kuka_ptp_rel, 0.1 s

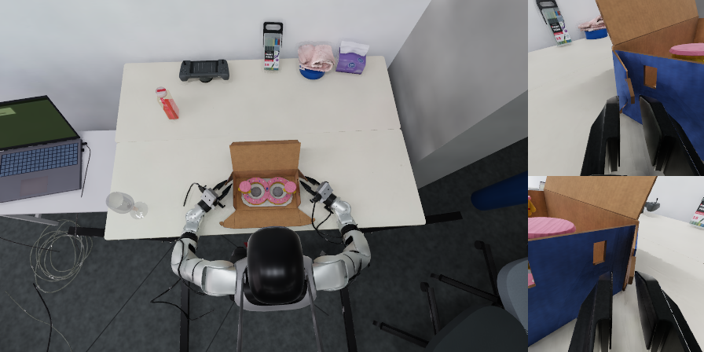R joints -22 -45 36 34 49 -40 39, 323 -138 48, 67 74 -4, 74 -67 10, 15. L joints -23 48 -41 34 -52 -43 -37, 320 148 47, 69 -72 -5, -72 -68 -10, 16. Camera 34 27 1016, 31 -1 -95, -4 -100 0

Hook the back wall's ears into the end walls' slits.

R: PTP_REL {A1 1.62, A2 -2.17, A3 -0.26, A4 -1.85, A5 1.81, A6 0.74, A7 1.12}
R: GRIP(15.8)
L: PTP_REL {A1 2.38, A2 2.77, A3 0.15, A4 -3.54, A5 -0.95, A6 0.86, A7 1.26}
L: GRIP(16.0)
